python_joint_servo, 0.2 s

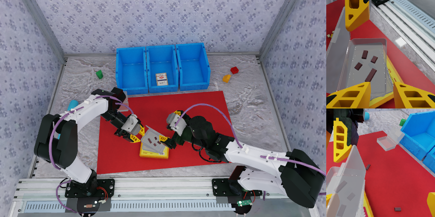R joints 51 63 27 13 -4 -13, 211 -20 153, 51 76 -40, 86 -48 17, 93. L joints -23 92 61 -68 53 107, 178 95 126, -39 -71 -59, -86 51 -5, 24. Camera -169 -5 950, 50 0 -86, -1 -100 -1
right.servo_j([0.893, 1.102, 0.465, 0.234, -0.074, -0.224])
right.gripper.move(0.093)
left.servo_j([-0.394, 1.612, 1.061, -1.193, 0.924, 1.861])
left.gripper.move(0.024)

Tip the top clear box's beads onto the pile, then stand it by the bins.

right.gripper.move(0.094)
left.servo_j([-0.511, 1.534, 0.963, -1.019, 0.901, 1.605])
left.gripper.move(0.023)
